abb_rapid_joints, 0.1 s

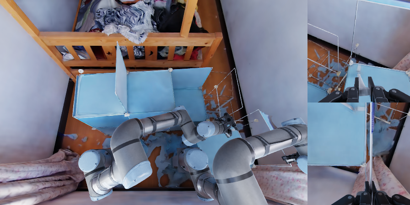R joints -165 -89 -105 -76 90 -91, -5 -793 861, 0 1 -100, 27 -96 -1, 5. L joints -156 -126 -88 -9 84 -5, 188 -529 820, 19 -71 -68, -92 -38 14, 19. Camera -31 -54 1786, 37 -1 -93, -2 -100 0
T_ROB_R: MoveAbsJ [-164.9,-89.1,-105.3,-76.4,90.2,-90.9], vmax, fine, tool0;
T_ROB_R: g_MoveTo 5.1;
T_ROB_L: MoveAbsJ [-156.3,-125.7,-87.8,-9.2,83.5,-5.3], vmax, fine, tool0;
T_ROB_L: g_MoveTo 19.5;

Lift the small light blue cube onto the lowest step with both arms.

T_ROB_R: MoveAbsJ [-165.8,-85.9,-101.8,-83.4,90.7,-94.3], vmax, fine, tool0;
T_ROB_R: g_MoveTo 0.0;
T_ROB_L: MoveAbsJ [-158.2,-119.3,-90.3,-13.8,87.4,-8.2], vmax, fine, tool0;
T_ROB_L: g_MoveTo 0.1;
